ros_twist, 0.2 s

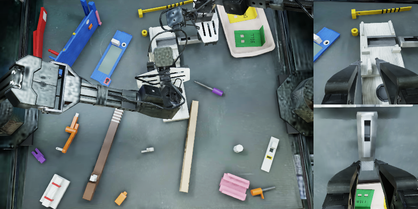R 227 -149 47, -1 2 -100, 100 10 -1, 20. L 152 -8 53, 86 10 -50, 12 -99 1, 21. Camera -199 8 874, 24 0 -97, -4 -100 -1

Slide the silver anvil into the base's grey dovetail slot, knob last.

right_twist: {linear: {x: 0.000, y: 0.000, z: 0.000}, angular: {x: 0.00, y: 0.00, z: 0.00}}
right_gripper: {position: 0.000}
left_twist: {linear: {x: 0.000, y: 0.000, z: 0.000}, angular: {x: 0.00, y: 0.00, z: -0.01}}
left_gripper: {position: 0.018}
